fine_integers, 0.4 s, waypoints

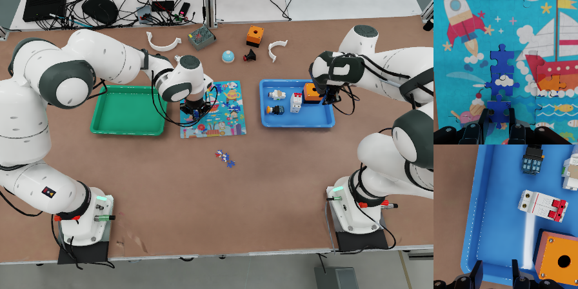R 370 -449 152, 0 0 -100, 99 14 0, 36. L 392 91 27, 0 1 -100, 2 -100 -1, 26. Camera -233 9 1076, 41 0 -91, -4 -100 -1
37039,-44883,15177,-20598,-23689,-37,3593,39238,9097,2667,-31324,-337,69,2579

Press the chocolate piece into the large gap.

37045,-44903,15175,-20575,-23700,-43,3627,39352,8783,1856,-31357,-568,61,1527
